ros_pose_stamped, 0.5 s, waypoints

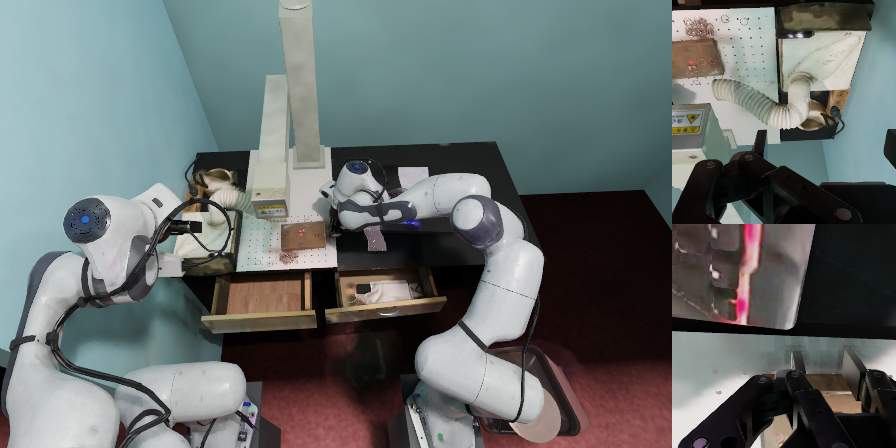R 594 -20 20, -2 24 -97, -100 -5 1, 35. L 354 360 425, 52 3 -85, 1 100 4, 88. Camera -139 -8 1150, 56 -2 -83, -4 -100 0
right_pose: {position: {x: 0.5943, y: -0.0202, z: 0.0199}, orientation: {x: -0.719, y: 0.684, z: 0.090, w: 0.082}}
right_gripper: {position: 0.0351}
left_pose: {position: {x: 0.3543, y: 0.3597, z: 0.4248}, orientation: {x: 0.011, y: 0.963, z: 0.017, w: 0.270}}
left_gripper: {position: 0.0884}

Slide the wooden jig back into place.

right_pose: {position: {x: 0.5920, y: 0.0045, z: 0.0193}, orientation: {x: -0.717, y: 0.687, z: 0.088, w: 0.085}}
right_gripper: {position: 0.0348}
